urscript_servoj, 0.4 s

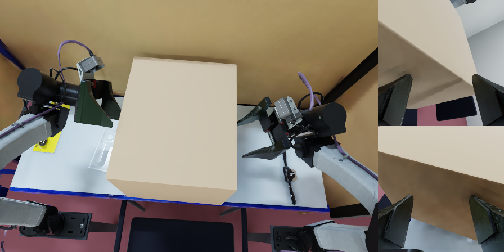R joints 17 86 46 59 -90 18, 235 -149 269, -30 95 0, 95 30 2, 84. L joints -10 90 52 56 90 -73, 259 184 293, -17 -99 0, -56 10 82, 87. Camera 1 -5 860, 40 0 -91, 6 -100 3
servoj([0.2968, 1.5056, 0.8069, 1.0335, -1.5725, 0.3192]) # right
rq_move(8) # right
servoj([-0.1728, 1.5673, 0.9118, 0.9691, 1.5734, -1.2776]) # left
rq_move(0) # left

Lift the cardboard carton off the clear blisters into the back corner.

servoj([0.3270, 1.4643, 0.9256, 1.0200, -1.5072, 0.6007]) # right
rq_move(0) # right
servoj([-0.2981, 1.5708, 1.0066, 0.9501, 1.5208, -1.1821]) # left
